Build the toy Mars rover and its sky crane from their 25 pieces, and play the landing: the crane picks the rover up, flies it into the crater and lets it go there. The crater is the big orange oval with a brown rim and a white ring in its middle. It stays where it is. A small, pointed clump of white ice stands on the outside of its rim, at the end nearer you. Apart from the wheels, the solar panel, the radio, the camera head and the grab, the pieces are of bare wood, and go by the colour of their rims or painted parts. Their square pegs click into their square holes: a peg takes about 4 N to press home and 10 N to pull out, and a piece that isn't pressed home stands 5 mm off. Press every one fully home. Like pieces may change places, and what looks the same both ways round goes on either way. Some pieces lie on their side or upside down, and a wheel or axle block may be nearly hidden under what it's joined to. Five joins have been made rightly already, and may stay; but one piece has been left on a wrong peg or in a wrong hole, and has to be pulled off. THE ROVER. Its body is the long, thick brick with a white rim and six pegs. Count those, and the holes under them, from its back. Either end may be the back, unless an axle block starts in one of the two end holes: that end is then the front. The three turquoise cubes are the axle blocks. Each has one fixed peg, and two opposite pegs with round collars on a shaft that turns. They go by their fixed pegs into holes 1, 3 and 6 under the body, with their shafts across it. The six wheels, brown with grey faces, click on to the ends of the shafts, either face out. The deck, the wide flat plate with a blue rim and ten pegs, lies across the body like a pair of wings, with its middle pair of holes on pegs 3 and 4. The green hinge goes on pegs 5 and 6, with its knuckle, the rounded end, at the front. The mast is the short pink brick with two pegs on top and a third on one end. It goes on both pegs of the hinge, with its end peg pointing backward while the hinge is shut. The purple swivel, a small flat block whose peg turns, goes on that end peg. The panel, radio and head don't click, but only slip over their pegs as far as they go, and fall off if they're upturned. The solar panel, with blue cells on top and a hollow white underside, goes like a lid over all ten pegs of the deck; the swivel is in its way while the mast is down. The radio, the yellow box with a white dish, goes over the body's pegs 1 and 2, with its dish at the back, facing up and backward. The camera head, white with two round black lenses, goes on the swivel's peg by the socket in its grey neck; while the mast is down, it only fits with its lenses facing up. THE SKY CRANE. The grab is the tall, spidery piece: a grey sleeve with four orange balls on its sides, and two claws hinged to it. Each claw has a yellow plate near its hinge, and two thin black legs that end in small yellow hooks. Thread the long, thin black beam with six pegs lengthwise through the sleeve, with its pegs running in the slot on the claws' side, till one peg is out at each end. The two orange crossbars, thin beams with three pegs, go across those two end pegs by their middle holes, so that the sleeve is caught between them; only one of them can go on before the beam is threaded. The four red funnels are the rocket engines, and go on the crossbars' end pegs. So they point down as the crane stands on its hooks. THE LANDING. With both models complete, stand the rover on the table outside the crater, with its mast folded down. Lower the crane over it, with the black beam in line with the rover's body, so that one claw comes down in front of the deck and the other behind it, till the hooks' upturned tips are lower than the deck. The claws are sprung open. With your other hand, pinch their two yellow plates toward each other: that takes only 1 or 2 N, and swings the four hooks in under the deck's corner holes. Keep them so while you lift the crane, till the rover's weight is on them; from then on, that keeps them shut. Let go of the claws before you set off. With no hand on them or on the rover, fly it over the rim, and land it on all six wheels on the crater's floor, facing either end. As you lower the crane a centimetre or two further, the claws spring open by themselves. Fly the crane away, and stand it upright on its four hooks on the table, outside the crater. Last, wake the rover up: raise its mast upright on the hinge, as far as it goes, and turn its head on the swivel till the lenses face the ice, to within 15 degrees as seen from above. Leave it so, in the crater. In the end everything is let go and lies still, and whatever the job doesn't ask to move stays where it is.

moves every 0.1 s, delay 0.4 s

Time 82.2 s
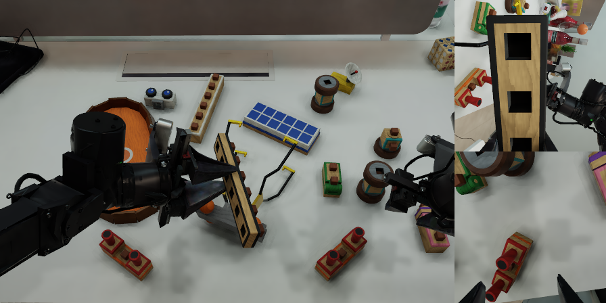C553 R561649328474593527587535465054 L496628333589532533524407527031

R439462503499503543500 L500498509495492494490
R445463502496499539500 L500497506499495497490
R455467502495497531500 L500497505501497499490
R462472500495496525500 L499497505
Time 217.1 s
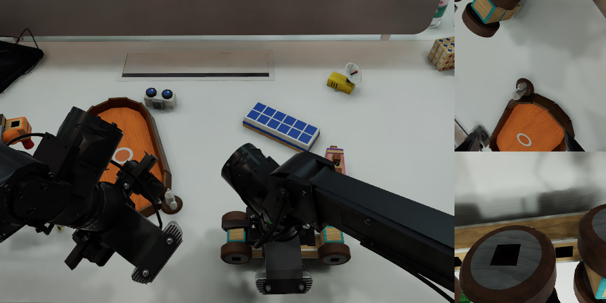C553 R514662327503596527400502502031 L464637321528590535438544435062

R498504499
R498504499
R499504499
R499504499
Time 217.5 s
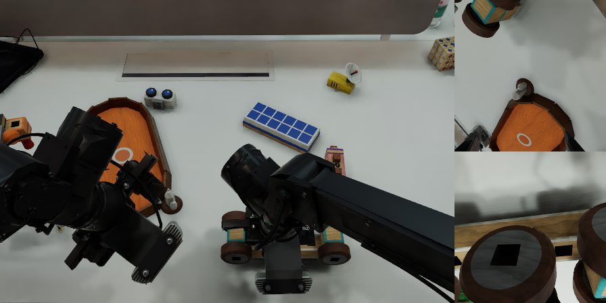C553 R514662327502596529400502502031 L464637321528590535438544435062

R499503498
R499503498
R499503498
R499503498
R500503498
R499503498
R499499498498500501490
R498495497497500501490
R498494497
R498492497
R499494498
R501496500
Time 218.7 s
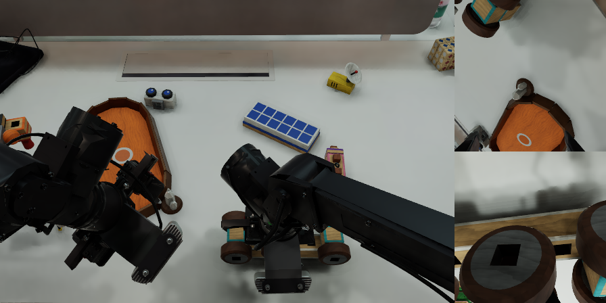C553 R514662327502596529400502502031 L464637321528590535438544435062

R500496501
R500497501
R500498501
R500498501
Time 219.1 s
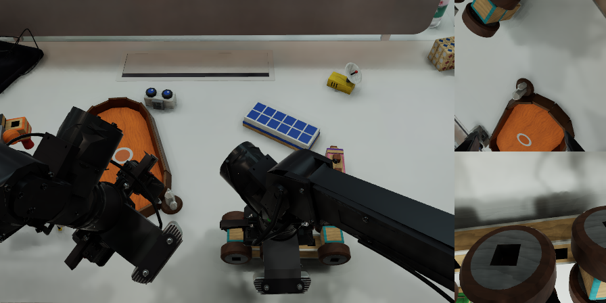C553 R513662326501597525400501501031 L464637321528590535438544435062

R501499501
R500498501
R500498502
R500500501
hold
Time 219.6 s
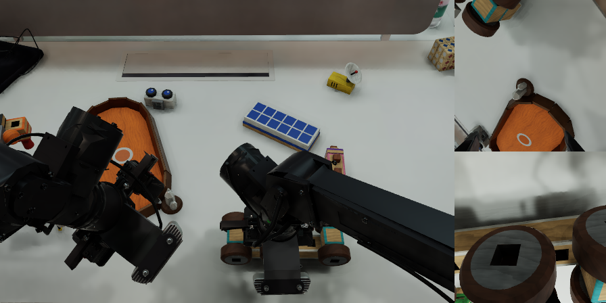C553 R513663326502597525400501501031 L464637321528590535438544435062

R500498500
R500497500
R501497500
R500497500
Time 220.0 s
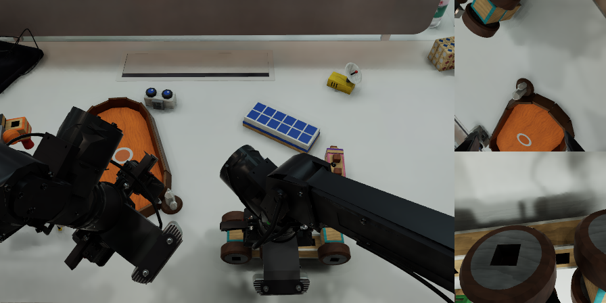C553 R513664326502596526400501502031 L464637321528590535438544435062

R500497500
R500497500
R501497500
R500498500
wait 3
R501504497499499499490
R501509494497498498490
R502512492496498498490
R503513490495499498490
R503511491495499498490
R502510491495499498490
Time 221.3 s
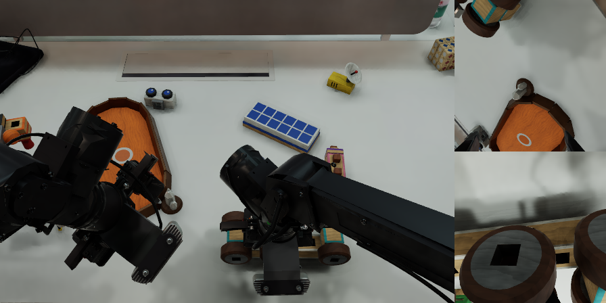C553 R513664326502596526400501502031 L464637321528590535438544435062

R502510491495499498490
R503509491495499498490
R501504496498499499490
R500500500500499500490
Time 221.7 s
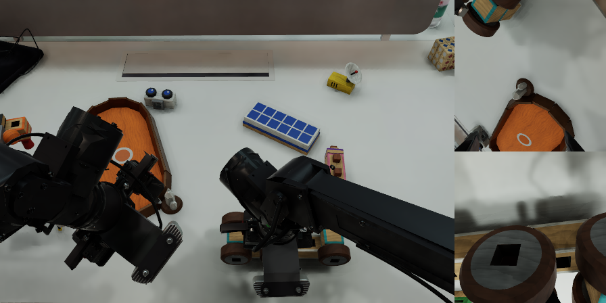C553 R513665326502596526400502501031 L464637321528590535438544435062

R500499502501500500490
R500500503502500500490
R500500503
R500500502
R500500502
R500500502
R500500502
R500500502
R500500502
R500500502
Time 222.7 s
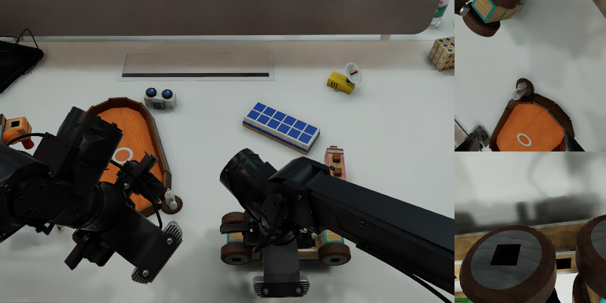C553 R514665326502596527400501501031 L464637321528590535438544435062

R500500502
R500500502
R500500502
R500499502
R500499502
R500487502
R500474501
R500466500501508505490 L500494506496492497480
R501464499501515511490 L500488512491485494480
R499468497501526521490 L501479522484472487488
R496471496501534528490 L501473526478464483500
R493474495499540533490 L502470528473458481500
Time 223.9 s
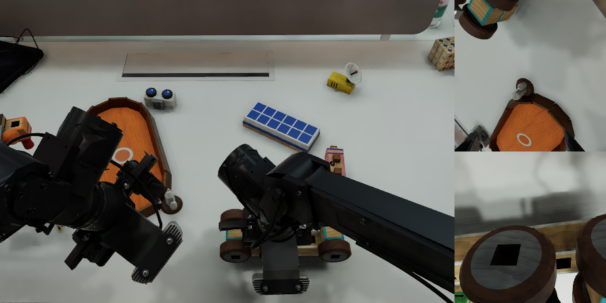C553 R513662327502596527400501502031 L464636321528590535439544434058

R490474496497543537490 L503471526471456481500
R489474497495543540490 L505478519469455480500
R488474498493542541490 L507483513468454479500
R487477498490540543490 L510490506467455478500
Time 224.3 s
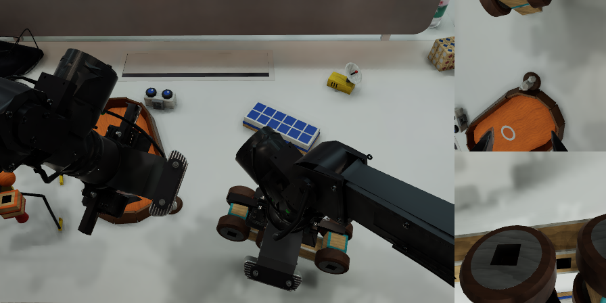C553 R513653326489595530408479533031 L465626332531591529474537411042

R486478498488538544490 L512494503466455478500
R485480498486536546490 L514497501465456479500
R484480498485534547490 L515498501464457479500
R484481498482531548490 L516500498461459481500
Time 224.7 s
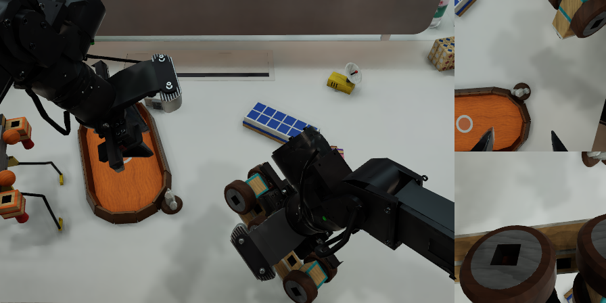C553 R512647324464586536460451578031 L467617342544588516540497408042

R484480499480528549490 L517502497460461481500
R483478498478524550490 L517507492456464485500
R483477498476521551490 L518508488454467487500
R483476498474517551490 L520512479452470491500
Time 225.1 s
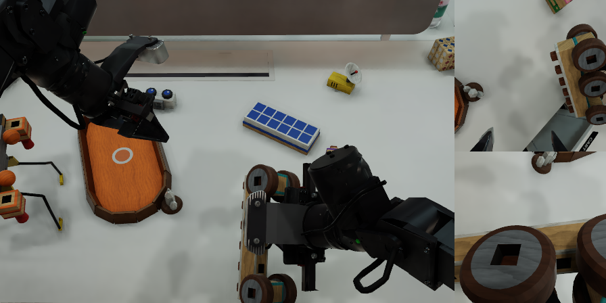C553 R510647322446574541515461591031 L470617343557582509571456445042

R484475497472513551490 L521519472450474494500
R484474496470508550490 L520519470453478497500
R485475495469504549490 L518515472456480498500
R486476495470499544490 L514512477463484500500
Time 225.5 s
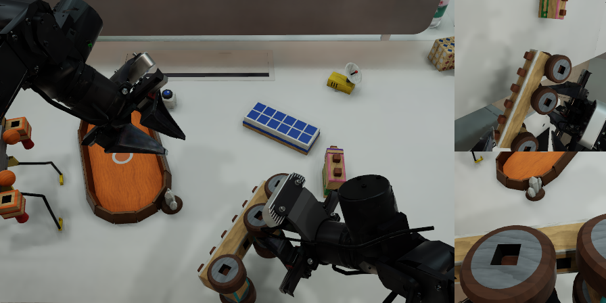C553 R507648321426551544558516580031 L477622339571570493570431520042

R488475494472496540490 L512510481468488501500
R490475495477494533490 L509506486477491501500
R492477494481492527490 L507505488482494501500
R494479495487492520490 L504502493490497500500
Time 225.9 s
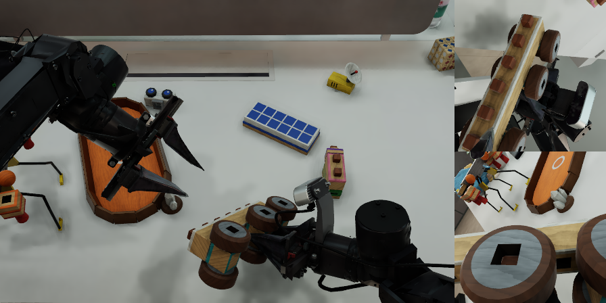C553 R504648319411525539544574552031 L483630328576560475557456569042

R495482495491493515490 L502500496495499499500
R496483497497495509490 L501500497
R498485498502497505490 L501500497
R498486498504498503490 L501499497
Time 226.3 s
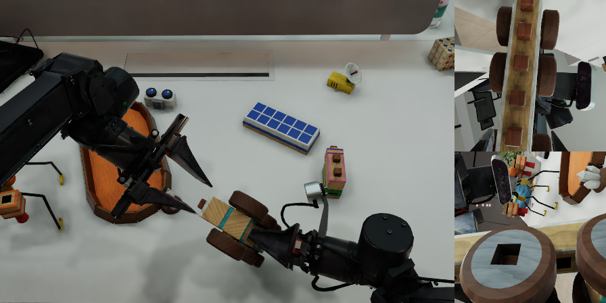C553 R502646318406509532518594528031 L485632325578555469552472581042

R498486499505498503490 L501500497
R499486499505498503490 L501500498
R499486499504498503490
R498489499504498503490
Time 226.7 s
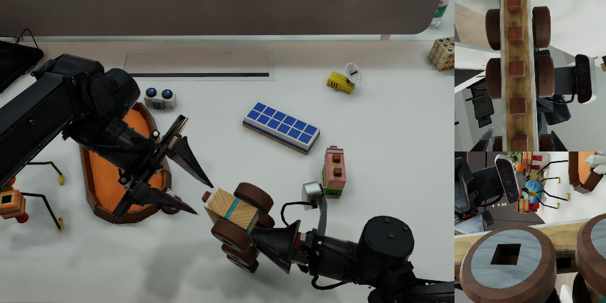C553 R501645318404504529511597520031 L486632325578554469551473582042

R499493500503499502490
R500496500
hold
hold
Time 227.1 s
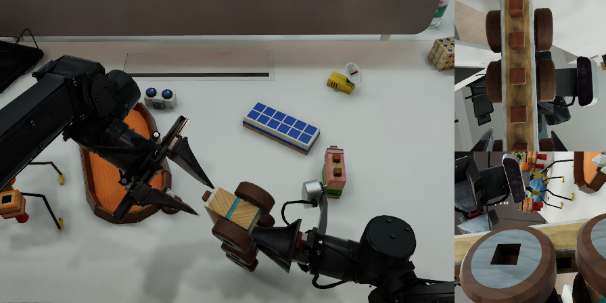C553 R501643317404502528509597522031 L486632324578554468551474582042

hold
L505503497
L510507495501500501500
L514508494
L514506495503499501500
L512506497503499501500
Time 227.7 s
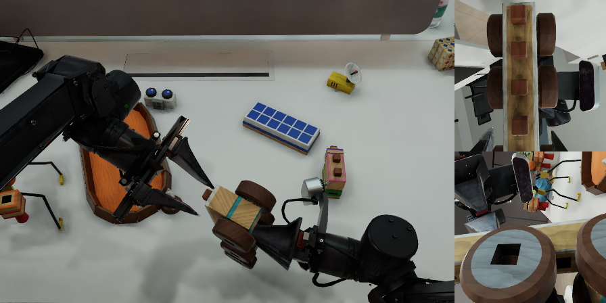C553 R501642317404500527507597525031 L486632324578553468551475582042

L510506498
L508506499
L507505498
L506504499
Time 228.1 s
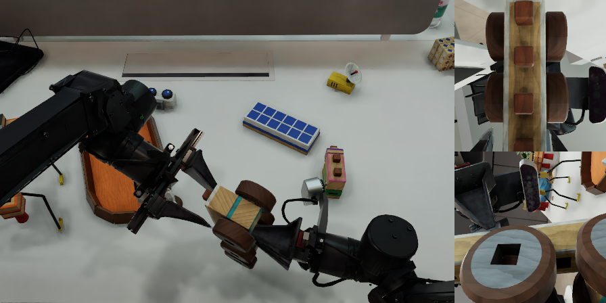C553 R501642317404500527507597524031 L491635321578554467551476582042

L505503500
L502501501
hold
L499499502503499501477
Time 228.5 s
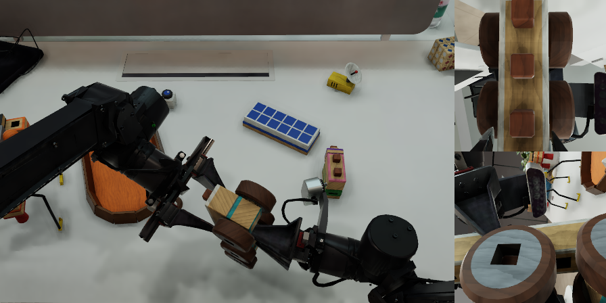C553 R501642317404500527507597524031 L495638319578554467551476582042

L499500502502500501477
L499500502502500501486
L499500502502500501489
L499501502501500501489
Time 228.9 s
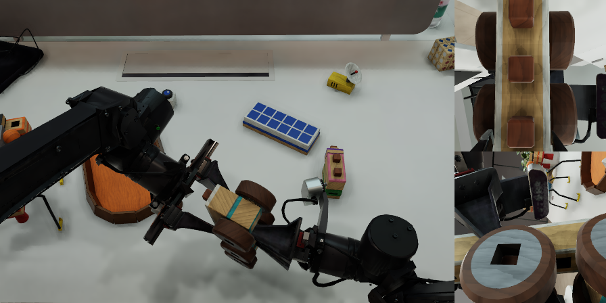C553 R501642317404500527507597524031 L496638319578554467551476582038

L499501502501500501489
hold
hold
hold
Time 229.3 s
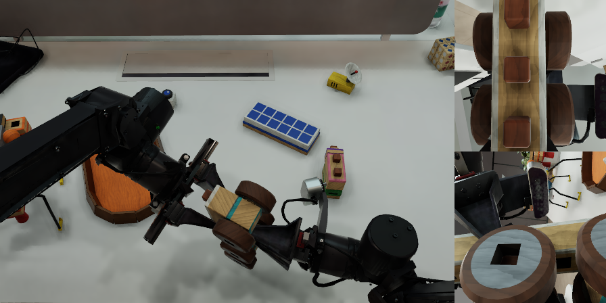C553 R501642317404500526507597525031 L496638319578554468551476582031

hold
R500501500499500500524 L500501500
R500501500499500500524 L500501499
R500501499499500499517
R499503499 L503494498498500496490
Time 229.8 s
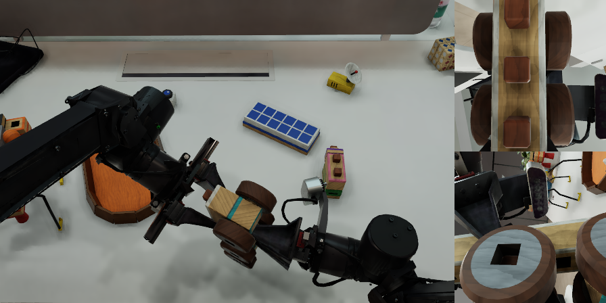C553 R501641317404500527507597525031 L496638319577555468551475582031

R511503496 L503494498498499496490
R523503492 L503494498499500497490
R530503494500501499534 L504497500506504497490
R531503497501503498534 L505500502514508497490
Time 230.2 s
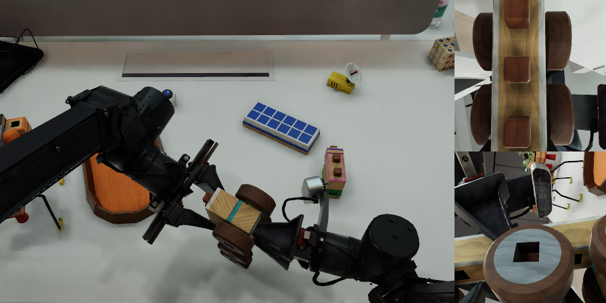C553 R501641317404500527507597525054 L495640320575558469552476582031

R527502513502510496521 L507505505526516498490
R522501527503515495500 L508510508535521499490
R523503548503523491500 L508514510541526500490
R527501561505529488500 L508517511544529501490
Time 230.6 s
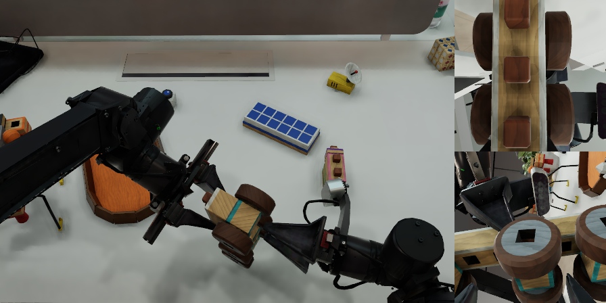C553 R509641317405500530508596525075 L496640320576557469553472580031

R531503568504531483500 L509517512545531502490
R532506568503531481500 L509516513545532502490
R532509568501529478500 L509516514544533503490
R532510568500528476500 L508515515544534504490
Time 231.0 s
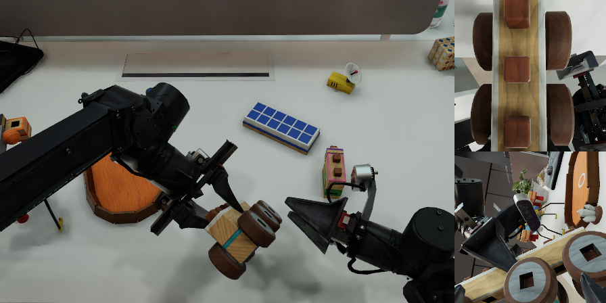C553 R518639329413503550520594528087 L498643321569567474570446547031

R532509567499526474500 L508516515543535505490
R532510566497525473500 L508516516543535506490
R531511563495524472500 L509514517542534507490
R531512562494523471500 L509512517542533508490
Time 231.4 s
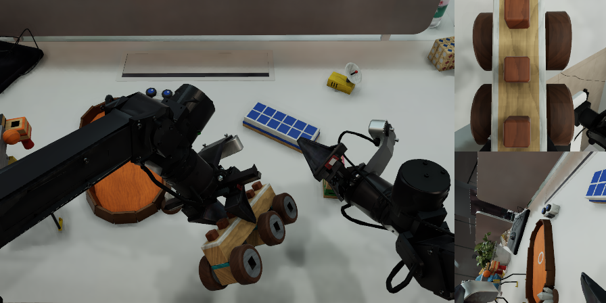C553 R529638356441515579550584521087 L502648324559579486578439485031

R529523556493520472500 L508511517537529508490
R527533551492518473500 L507510517533525508490
R525545547491517474500 L505515516524516505490
R524550546491516475500 L503521514517509503490
